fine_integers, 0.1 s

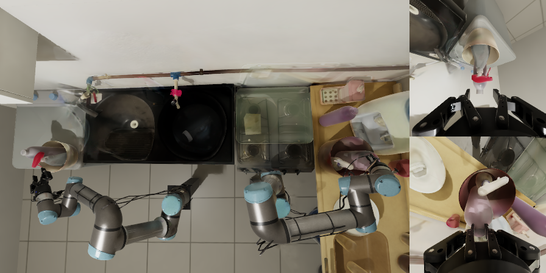R 272 -726 383, 28 -41 -87, 84 55 1, 29. L 175 1071 333, 69 60 -41, -67 74 -4, 63. Camera 299 3 1531, 8 9 -99, 1 -100 -9
27180,-72600,38313,12696,23414,-3300,2859,17512,107102,33312,-7435,18813,4317,6326

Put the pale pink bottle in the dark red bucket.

27278,-72580,37483,12671,23405,-3286,37,17515,107107,33315,-7446,18832,4301,6355
